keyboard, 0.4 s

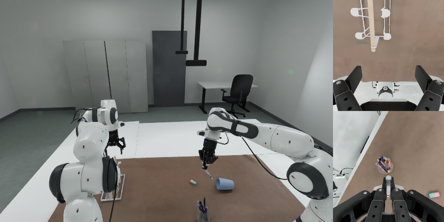R 221 659 814, -22 91 -36, -54 19 82, 9. L -324 639 903, 5 99 -15, 99 -3 13, 88. Camera 976, 0 36 93, 100 0 0

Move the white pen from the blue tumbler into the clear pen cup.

R> d3 r6 s36 k2 q3 j10 x9
